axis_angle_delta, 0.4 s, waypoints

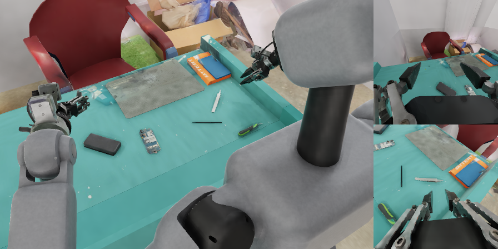R 543 -293 108, 49 43 -76, 78 -59 18, 32. L 541 342 303, 93 -25 -28, -26 -97 1, 88. Camera -210 388 877, 61 -35 -71, -50 -87 0

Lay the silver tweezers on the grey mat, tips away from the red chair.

right position: 2.4 4.2 -2.8; rotation: -0.39 0.12 0.91 38.8; gripper: 2.8
